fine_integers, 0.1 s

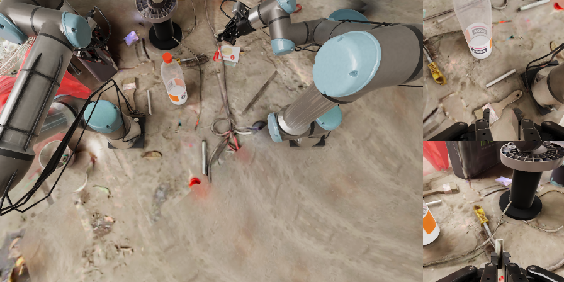R 372 -28 181, 14 68 -72, 98 -20 0, 10. L 213 408 265, -11 -28 -95, -93 36 0, 33. Camera -304 29 991, 26 -1 -97, -1 -100 1
37219,-2751,18127,-19688,-16113,-7973,958,21335,40799,26524,16323,-23649,2489,3316

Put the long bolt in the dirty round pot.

31494,999,23510,-16864,-13835,-11004,47,25407,30484,27889,16757,-22923,2971,3370
